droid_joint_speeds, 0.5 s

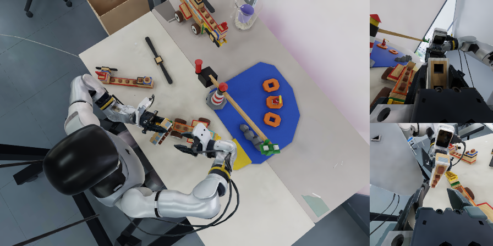R joints -108 -57 138 11 100 -21 87, 210 -64 166, -55 75 -37, 82 38 -43, 47. L joints -33 62 -90 -29 -73 -51 -10, 205 1 177, 50 -82 27, -78 -29 56, 31. Camera 177 -135 900, 11 15 -98, 78 -63 0

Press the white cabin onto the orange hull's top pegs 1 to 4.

[0.13, -0.12, -0.24, -0.37, -0.07, 0.26, -0.41, 0.43, 0.00, -0.02, 0.00, 0.01, 0.00, -0.01, 0.00, 1.00]
